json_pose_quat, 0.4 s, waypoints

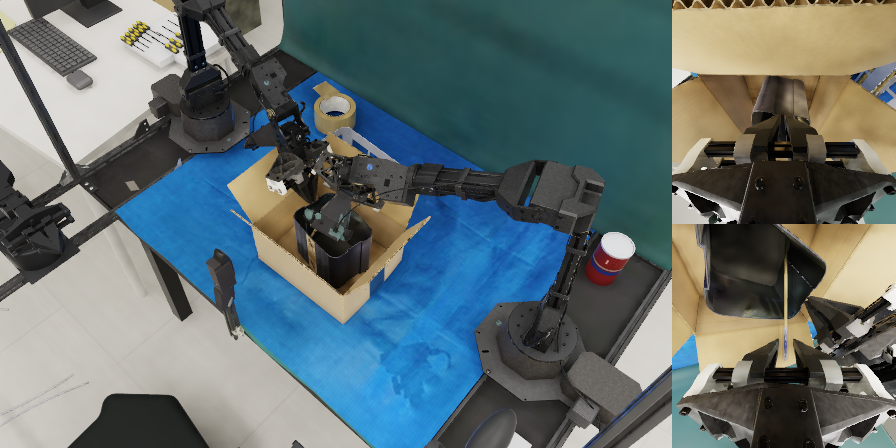R -21 -11 190, 33 48 -81, -32 87 38, 19. L -65 50 143, -4 -33 -94, 100 2 -5, 0. Camera -617 -523 1074, 46 41 -79, 67 -74 0
{"right": {"position": [-0.021, -0.011, 0.190], "rotation": [0.205, -0.119, 0.945, 0.226], "gripper": 0.019}, "left": {"position": [-0.065, 0.050, 0.143], "rotation": [0.100, 0.688, 0.706, -0.135], "gripper": 0.000}}

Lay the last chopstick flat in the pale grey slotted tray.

{"right": {"position": [-0.014, -0.011, 0.188], "rotation": [0.210, -0.113, 0.945, 0.223], "gripper": 0.020}, "left": {"position": [-0.064, 0.052, 0.137], "rotation": [0.092, 0.688, 0.708, -0.127]}}
